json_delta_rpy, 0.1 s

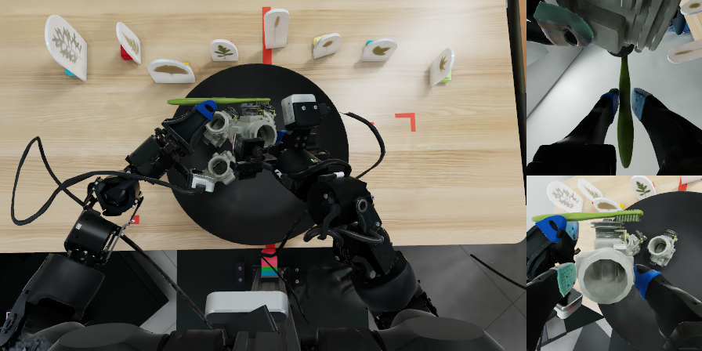R 280 18 239, 56 54 -63, 17 -82 -54, 59. L 330 84 250, 66 -75 8, 31 18 -93, 14. Camera 146 1 850, 12 1 -99, -2 -100 -1

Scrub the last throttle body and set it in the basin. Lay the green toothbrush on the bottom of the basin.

{"right": {"grip": 0.19}, "left": {"position": {"x": -0.9, "y": 5.2, "z": 2.4}, "grip": 0.00}}
